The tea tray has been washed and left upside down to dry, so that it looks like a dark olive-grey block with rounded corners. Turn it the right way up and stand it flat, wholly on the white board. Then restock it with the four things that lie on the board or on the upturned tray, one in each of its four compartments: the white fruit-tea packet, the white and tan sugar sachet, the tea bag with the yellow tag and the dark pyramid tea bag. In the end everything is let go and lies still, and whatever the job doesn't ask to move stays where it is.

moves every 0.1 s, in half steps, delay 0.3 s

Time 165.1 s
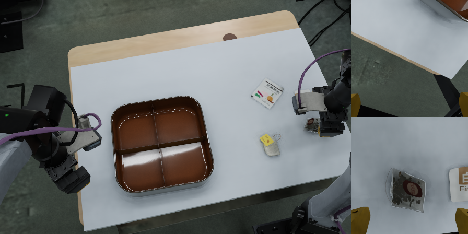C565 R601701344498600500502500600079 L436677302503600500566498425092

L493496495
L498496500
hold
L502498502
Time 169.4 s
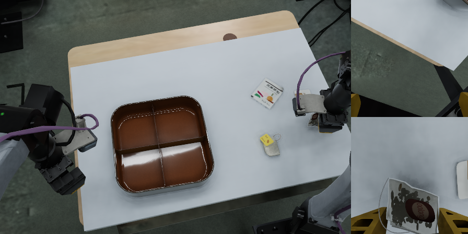C565 R602703343501600498506501600043 L434676301499600499567500425092

R502478502
R501482504
R500488502
hold
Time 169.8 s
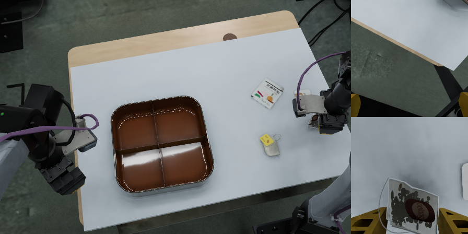C565 R602701343501600498506502600043 L434676301499600499567500425092

hold
hold
hold
hold
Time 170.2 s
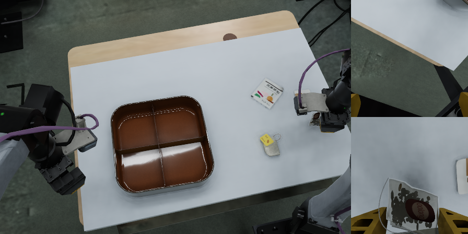C565 R602700343501600498506502600043 L434676301499600499567500425092

hold
R484490501500508498490
R469478501500516498490
R441472499500526498490
R419474499500530500490
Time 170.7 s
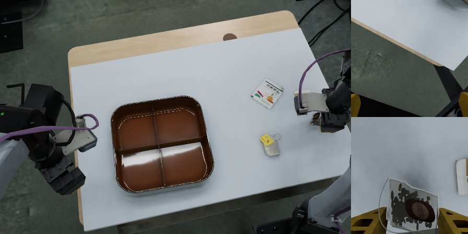C565 R602700343500600498507501600043 L434676301499600499567500425092

R420482495498530500490
R420488492496536499490
R419492489496540499490
R411492488496542499490
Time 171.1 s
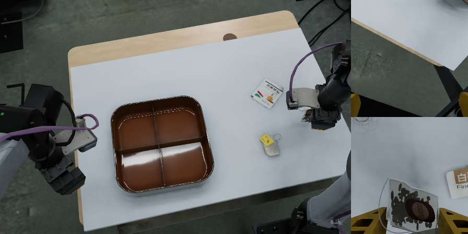C565 R591695344501600500519499598043 L434676301499600499567500425092

R437494488496534499490
R439494489496536499490
R433492490496538499490
R418488495498540498490
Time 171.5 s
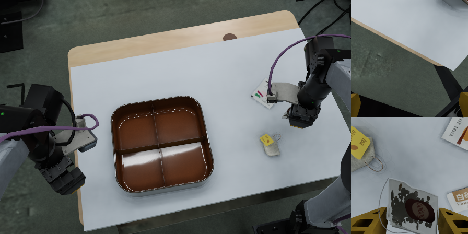C565 R578693343500600499533500594043 L434676301499600499567500425092

R433490498500530498490
R437490499500534498490
R434492496500538498490
R419488497500542498490
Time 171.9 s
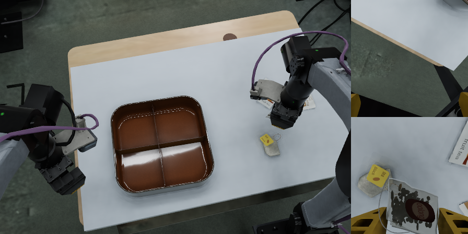C565 R567691343500600499544501590043 L434676301499600499567500425092

R435494498498530498490
R437498499496534497490
R433502498494538497490
R419506497494540497490
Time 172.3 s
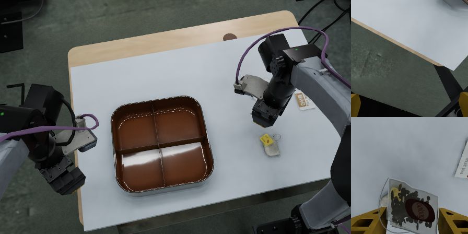C565 R556688342500600501556499583043 L434676301499600499567500425092

R436512496494530497490
R438514495494534497490
R434514496493536495490
R417514499495540495490
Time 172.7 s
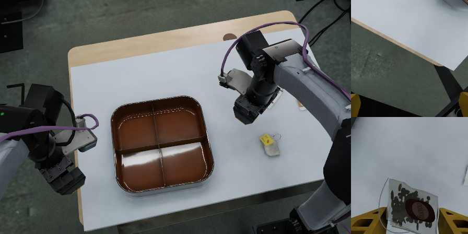C565 R545686342499600502568500574043 L434676301499600499567500425092

R433516498495530495490
R438520497495532495490
R434520496495536495490
R417522499495540495490
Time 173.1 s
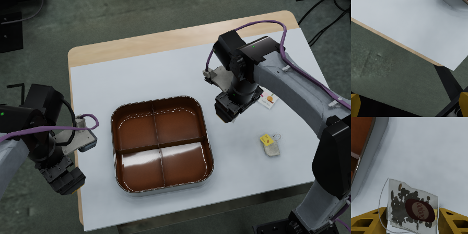C565 R533684342498600501579501562043 L434676301499600499567500425092

R434524496495530495490
R434524496495532493490
R434524496495534493490
R417524499497538493490
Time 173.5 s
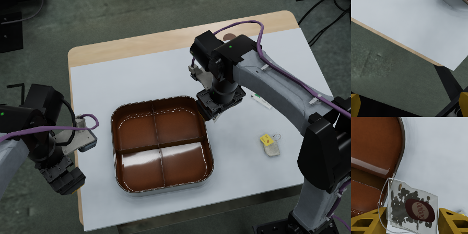C565 R521684342498600501587502550043 L434676301499600499567500425092

R436526494497528493490
R442542494496532491490
R444556496496536491490
R437564499496536491490
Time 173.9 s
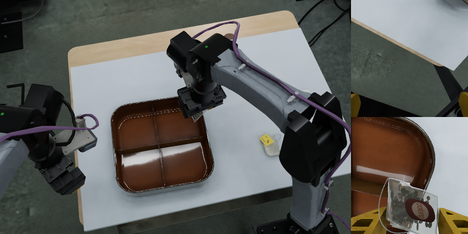C565 R510684342497600501592502538043 L434676301499600499567500425092

R452586495497528493490
R472600497499522494490
R487588504501516496490
R491592506501510496490
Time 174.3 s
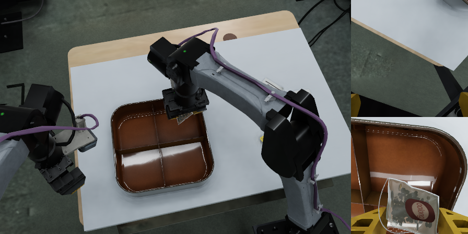C565 R502690341499600499597502523043 L434676301499600499567500425092

R488594508503504496490
R491590506
R493586507
R491568506503500496514
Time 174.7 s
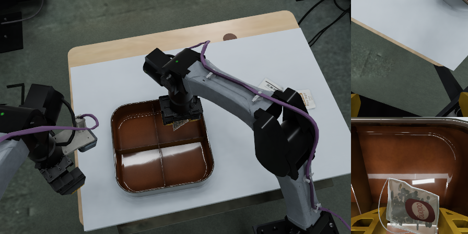C565 R502698341499600498598501518043 L434676301499600499567500425092

R493556505503500496514
R495546503501500496511
R498542500
R500522498499500494500
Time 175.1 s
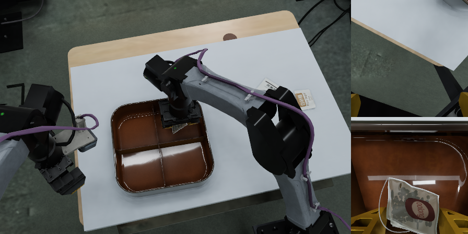C565 R501702341498600499598502518055 L434676301499600499567500425092

R500502498499500494500
R500464498499500494500
R500428498501500494500
R526424503501500494500
